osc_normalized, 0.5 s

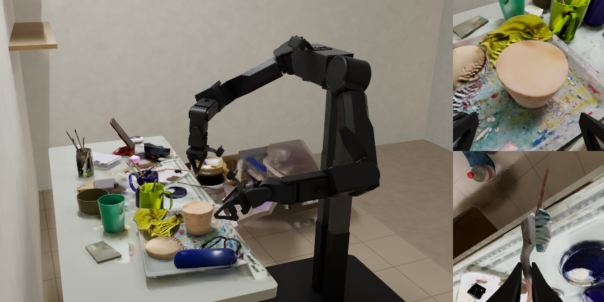R 457 -118 71, 5 -4 -100, 57 82 0, 9. L 499 298 100, 71 -49 -50, -58 -82 -2, 99. Camera 990 1686 833, -32 -88 -34, -94 34 0

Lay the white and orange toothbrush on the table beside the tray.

[0.018, 0.354, -0.015, 0.007, -0.003, 0.032, 1.00, 0.000, 0.000, 0.000, 0.000, 0.000, 0.000, -1.00]
